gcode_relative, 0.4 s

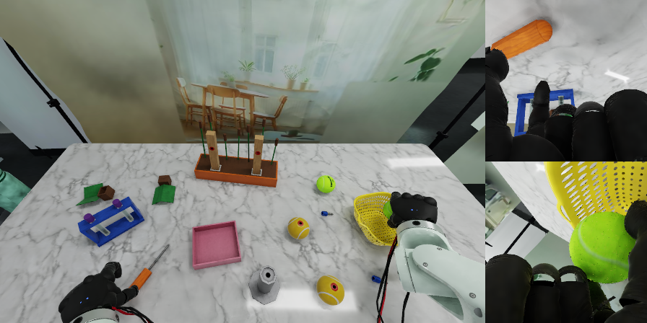R 455 -469 77, 36 -21 -91, -79 45 -41, 52, tips -10 -109 204, -6 -174 194, -10 -130 105, 7 -131 92, 23 -123 99. L 274 270 59, 31 -16 -94, 47 88 0, 45, tips -34 116 208, -38 177 193, -21 130 100, -12 126 85, 11 123 92. Camera 170 -11 611, 68 0 -74, 0 -100 0

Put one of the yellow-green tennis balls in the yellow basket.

T1 G91 G1 X-2.4 Y0.6 Z-23.0 A0.1 B0.2 C0.1 S6.0
T2 G91 G1 X0.0 Y0.0 Z0.0 A0.0 B0.0 C0.0 S47.7
